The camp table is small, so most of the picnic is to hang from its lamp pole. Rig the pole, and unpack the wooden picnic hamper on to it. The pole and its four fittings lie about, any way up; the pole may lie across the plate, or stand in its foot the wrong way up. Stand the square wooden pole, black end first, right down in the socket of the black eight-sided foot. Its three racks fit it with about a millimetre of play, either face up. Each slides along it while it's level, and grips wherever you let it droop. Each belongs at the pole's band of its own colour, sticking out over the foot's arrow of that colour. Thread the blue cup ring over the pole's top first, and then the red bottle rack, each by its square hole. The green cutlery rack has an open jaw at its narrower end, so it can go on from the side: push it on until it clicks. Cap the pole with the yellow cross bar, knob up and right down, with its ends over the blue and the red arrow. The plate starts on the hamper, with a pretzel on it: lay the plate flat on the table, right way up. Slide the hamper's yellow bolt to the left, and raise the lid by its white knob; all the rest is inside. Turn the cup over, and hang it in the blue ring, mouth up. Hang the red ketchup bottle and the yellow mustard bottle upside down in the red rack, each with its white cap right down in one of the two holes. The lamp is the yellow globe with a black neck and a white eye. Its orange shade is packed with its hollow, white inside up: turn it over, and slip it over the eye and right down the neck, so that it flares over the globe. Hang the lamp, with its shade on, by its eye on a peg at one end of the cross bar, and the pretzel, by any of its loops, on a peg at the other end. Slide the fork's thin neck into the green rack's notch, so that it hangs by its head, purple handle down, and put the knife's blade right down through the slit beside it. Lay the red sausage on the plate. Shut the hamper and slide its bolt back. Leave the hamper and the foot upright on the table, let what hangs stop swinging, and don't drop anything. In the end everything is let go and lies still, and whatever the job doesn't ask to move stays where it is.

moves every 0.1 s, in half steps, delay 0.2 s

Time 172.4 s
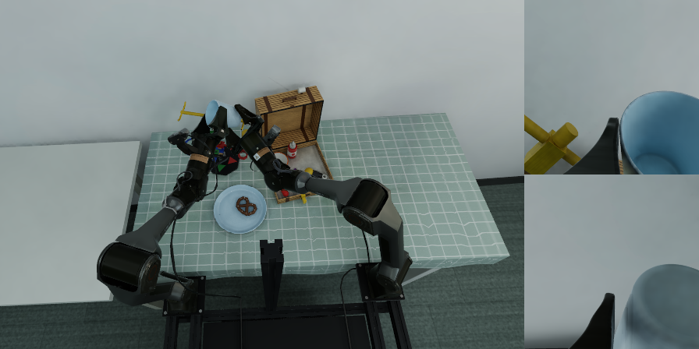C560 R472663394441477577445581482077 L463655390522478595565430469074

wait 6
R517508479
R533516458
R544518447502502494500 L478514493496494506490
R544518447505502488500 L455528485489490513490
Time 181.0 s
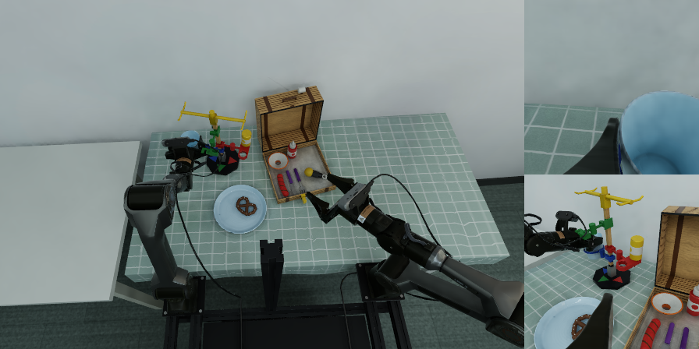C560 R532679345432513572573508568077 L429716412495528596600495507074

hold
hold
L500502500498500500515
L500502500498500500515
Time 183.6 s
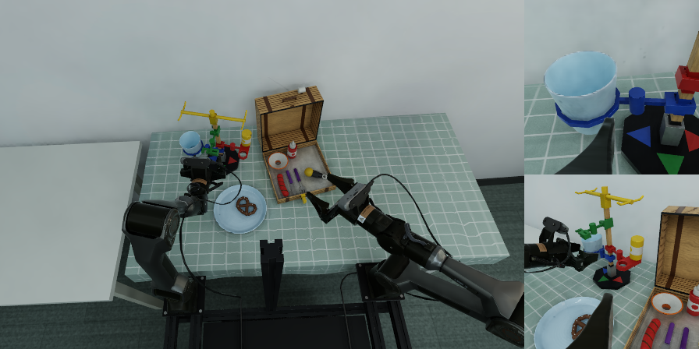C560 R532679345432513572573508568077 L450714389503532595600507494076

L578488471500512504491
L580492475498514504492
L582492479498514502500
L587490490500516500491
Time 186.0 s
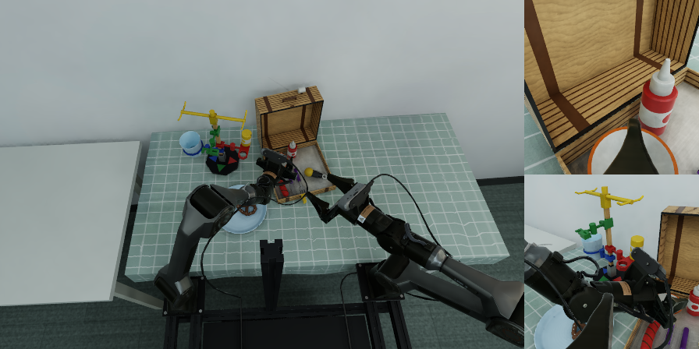C560 R532679345432513572573508568077 L515724399540534585590503457048

L515502513
L509502511
L504500506
L502498504
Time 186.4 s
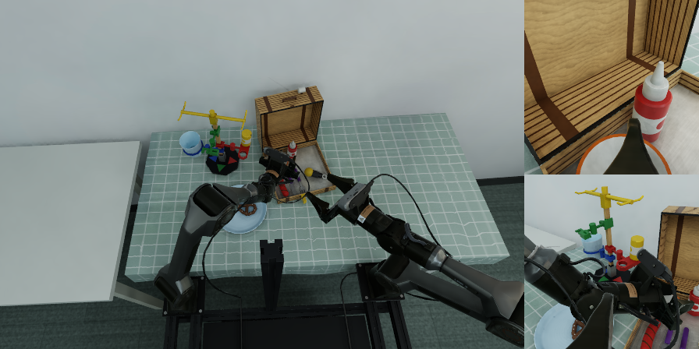C560 R532679345432513572573508568077 L517725401542533584589501455048

L502498504
L502498504
L500498504
hold
hold
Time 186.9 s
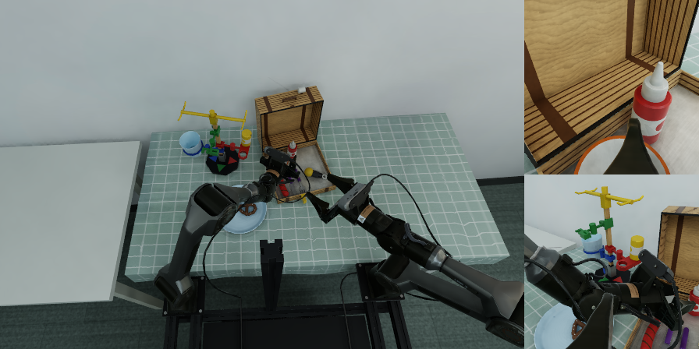C560 R532679345432513572573508568077 L517725401542533584589501455048

hold
hold
hold
L509506519
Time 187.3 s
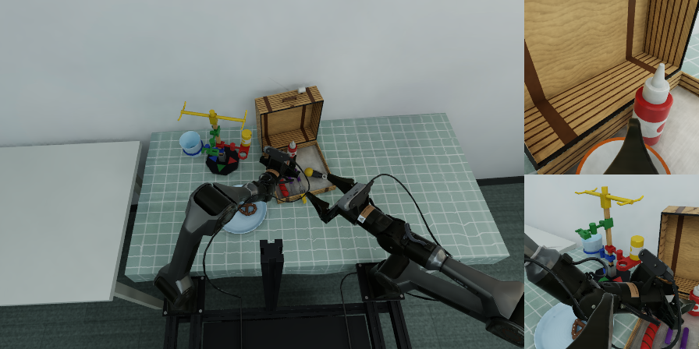C560 R532679345432513572573508568077 L517725401543533584589501455048

L514512535
L512512531498500500500
L512512529
L512510525
L512510525
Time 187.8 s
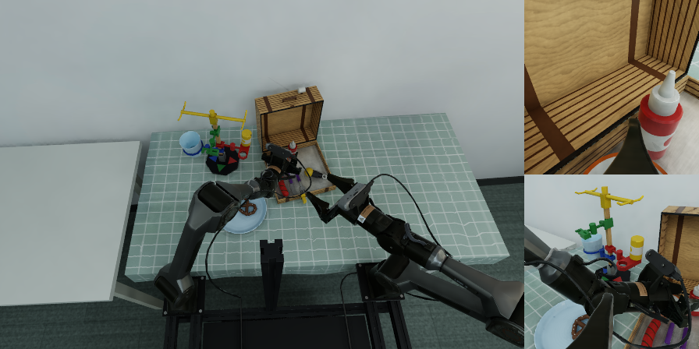C560 R532679345432513572573508568077 L519727406543533584589500455048

L509508519
L507506517
L507504515
L507504515
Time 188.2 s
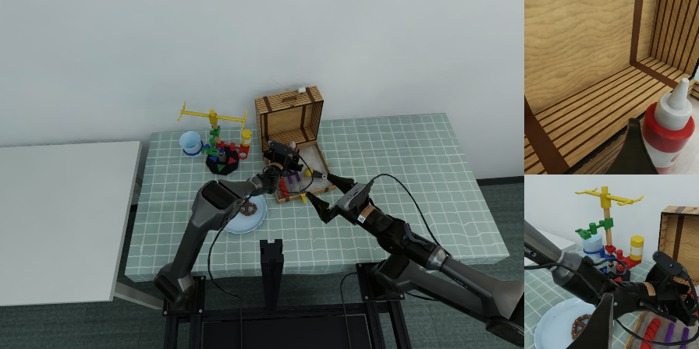C560 R532679345432513572573508568077 L521729410543534584589499455048

L507504515
L507506515
L503504510
L502502506
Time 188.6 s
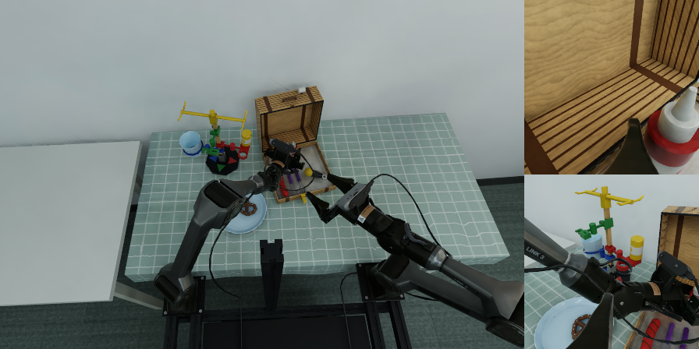C560 R532679345432513572573508568077 L523730412543533584589499455048

hold
hold
hold
hold
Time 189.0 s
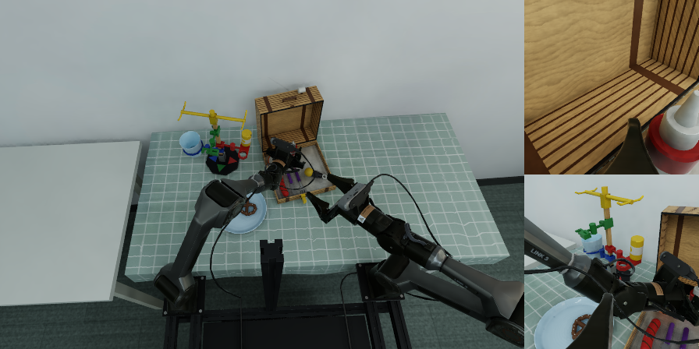C560 R532679345432513572573508568077 L523730413543534584589500454048

L498500500500498500460
L498500500500498500460
L498500500500498500467
L500500500500500500467
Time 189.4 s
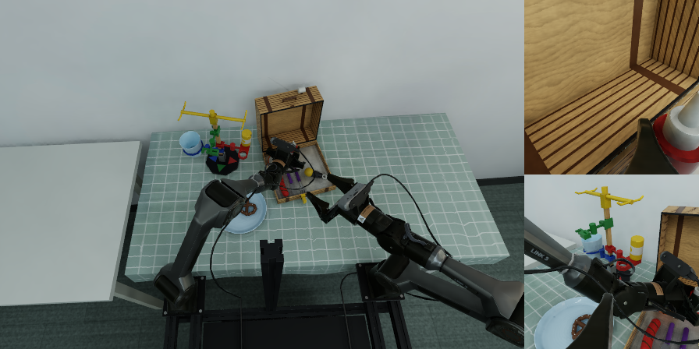C560 R532679345432513572573508568077 L523730413543534584589500454034

L500500500500500500467
L500500498
L502500498
L502500498
L502500498
L500472498
L498444498
L499424490499498492490
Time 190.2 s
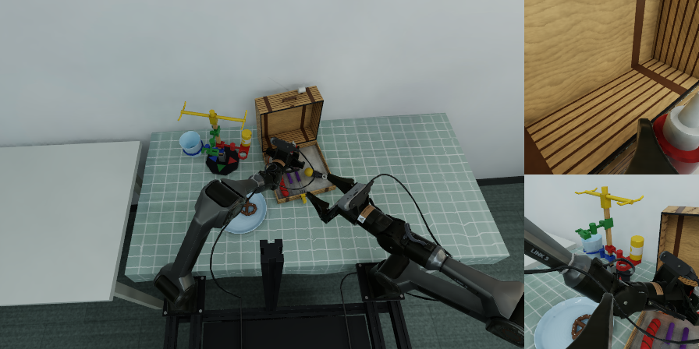C560 R532679345432513572573508568077 L523730413542534584589501455034

L499406484497498486490
L496414472494494476490
L495430460488494467490
L493438449483492461490
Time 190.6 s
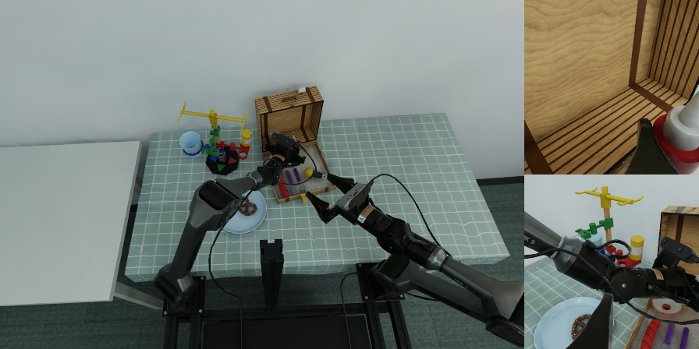C560 R532679345432513572573508568077 L522718412543533584590495456034

L494438441479492454490
L492432439479492454490
L490426437479494452490
L488428439481494453490
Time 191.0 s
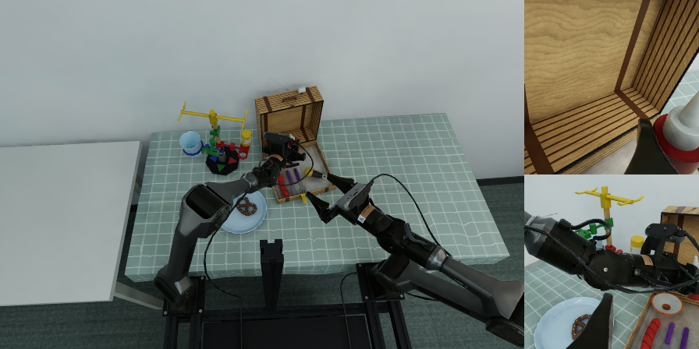C560 R532679345432513572573508568077 L521709404545532583589471464034

L484428439481494451490
L484430445483496453490
L481430449485496453490
R487492511493500508500 L477430460489494451490
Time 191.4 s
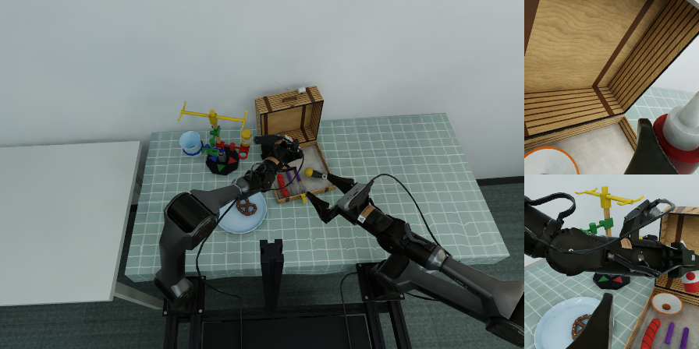C560 R532679345432513572573508568077 L518698395548529583579445474034

R474482522489502515500 L474432468491494451490
R457468539484504527496 L471434480495494452490
R444464550484506533500 L469434488499494452490
R453470543486506527500 L472448494502496464490
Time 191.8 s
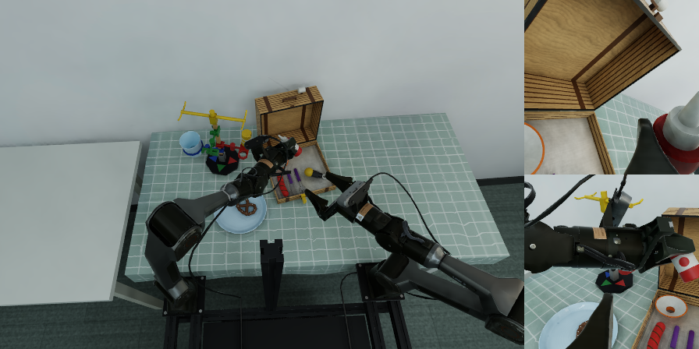C560 R529677348432512572573516567076 L515689389551523583563424482034

R453470543484508529493 L468448500502494466490
R447468547484508531493 L462446501502494464490
R451472543486506527500 L466450502502494468490
R449470545486508529493 L458448503502494466490
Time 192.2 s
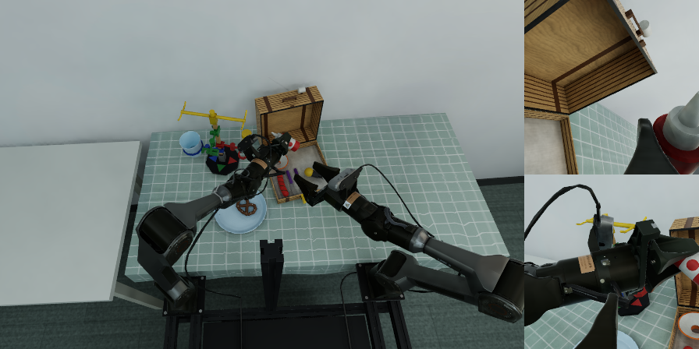C560 R521671355433506574571533562068 L510682389551514585547413486034

R443472548484510533494 L452448505500494464490
R453474541486510529500 L458454503500494468490
R453476547486512531493 L452452505500494464490
R448476551484514535493 L444450504499492460490
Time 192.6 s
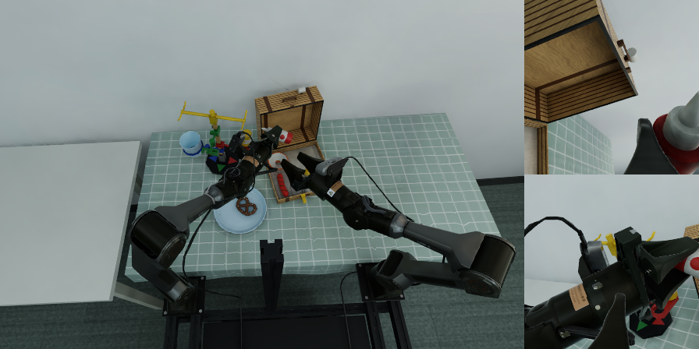C560 R512667362436502577567548556062 L503676390548507587530405491034

R459484539486510525500 L456460501500494470490
R459484539486512529493 L454460501498494468490
R453484543486512533494 L448458502498492464490
R447480548483516539500 L435456506497492456490
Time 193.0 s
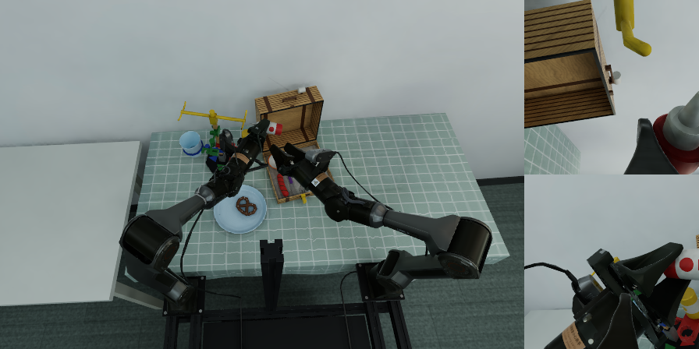C560 R505664368441498581562562548052 L496671392544501590513401495034

R449482547483516539500 L433456506497492454490
R464488534488512529500 L452466501500494466490
R468492528490510525500 L462470499500496472490
R470494526490508523500 L466474498502496474490
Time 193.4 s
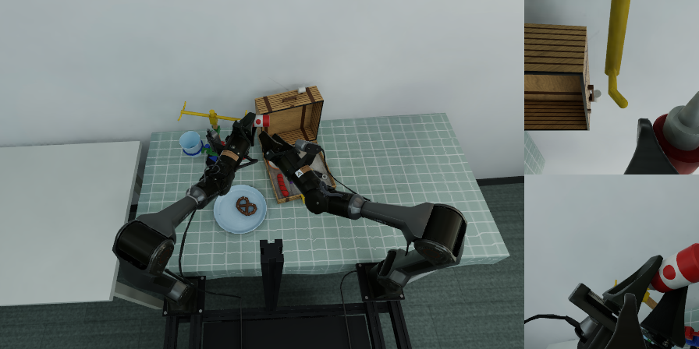C560 R497660375449493586552577537050 L486666393538495592489401500034

R470492524491508521500 L464474500502496474490
R475494520491506519500 L468476498503496478490
R483498513495504512500 L478480497503498486490
R485502511495504510500 L484480495505500488490
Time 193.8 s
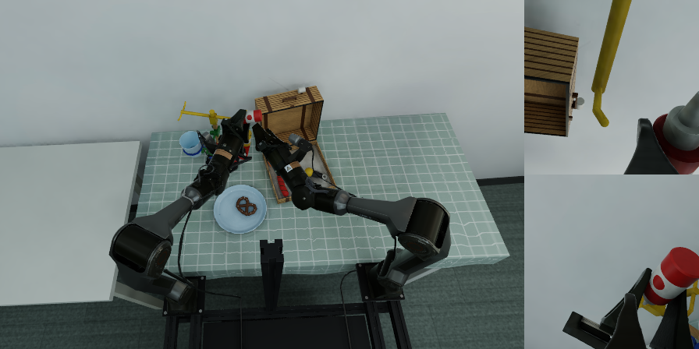C560 R493658379454491588544584531050 L481664394534492594476403501034

R483502511495504510500 L482482495503500488490
R481502513495504510500 L480482497503498488490
R481502513495504512500 L480482497505498488490
R483502513495504512500 L482482497505498488490
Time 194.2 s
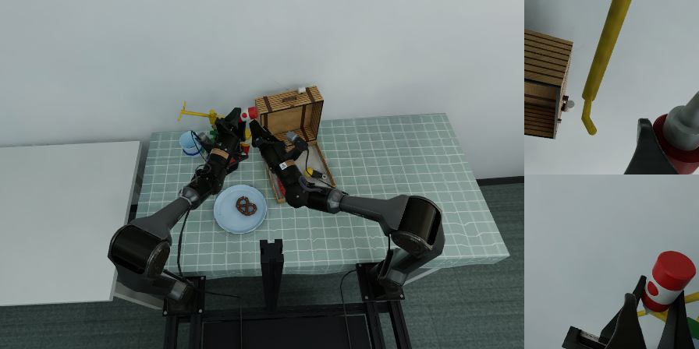C560 R491658380457490590539587529050 L479663395532491594469405502034

R485502509495502508500 L484482495505498490490
R490504505 L490486493504500494490
R494504504 L492486493504500496490
R494506502 L494488496
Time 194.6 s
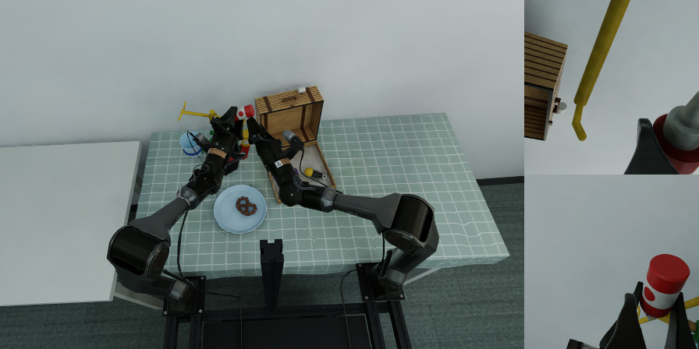C560 R490657382460489591536590526050 L477662395531490595465406501034

R492506501 L496488496
R492506501 L496488494
R494506502 L496490496
R496504502 L498494496
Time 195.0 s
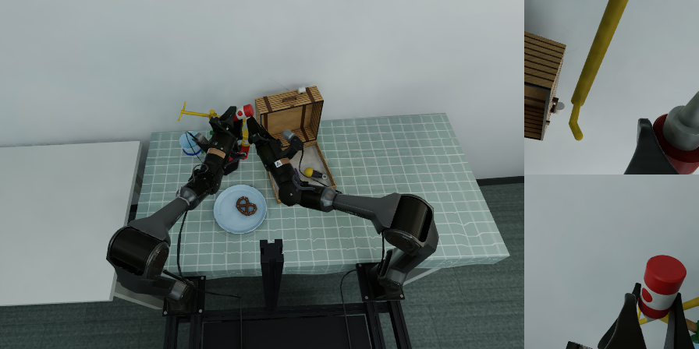C560 R490657382460490591536590526050 L477661395530489595464407501034

hold
hold
hold
hold
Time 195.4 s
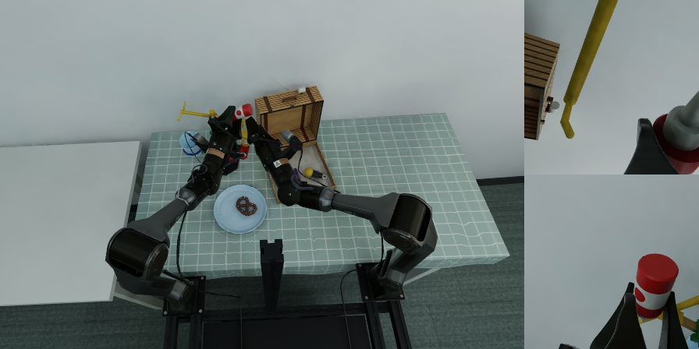C560 R489658382459490591535590526050 L476660394530488595464407499034

R491498519
R484496535
R484496533
R488498533500498498500
R490496531
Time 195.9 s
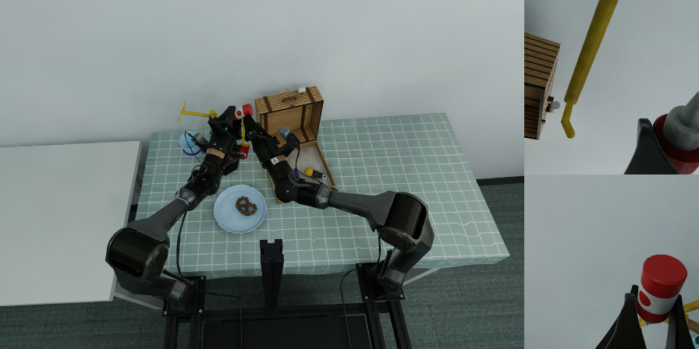C560 R487657385459490591535590525050 L476661394530488595464407500034

R490496529
R492496524
R493498520
R495498518
